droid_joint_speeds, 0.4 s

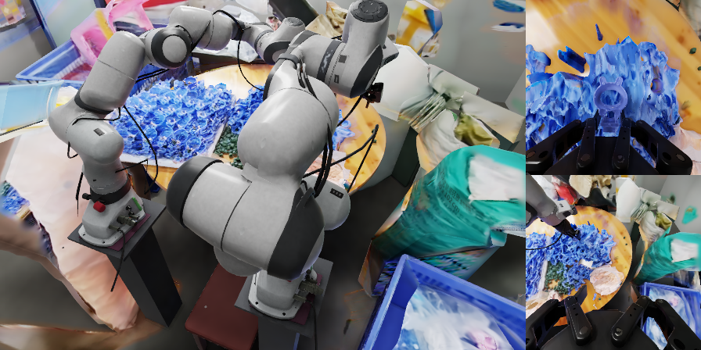R joints -4 -64 -8 -161 -1 127 -10, 354 -358 408, 50 3 -87, 1 -100 -2, 88. L joints -15 49 -25 -69 26 122 -30, 685 -98 157, 16 -3 -99, -24 -97 -1, 42. Camera -492 -427 920, 66 26 -71, 37 -93 0

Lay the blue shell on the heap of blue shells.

[0.00, 0.00, 0.00, 0.00, 0.00, 0.00, 0.00, 0.00, 0.00, 0.00, 0.00, 0.00, 0.00, 0.00, 0.00, 0.98]
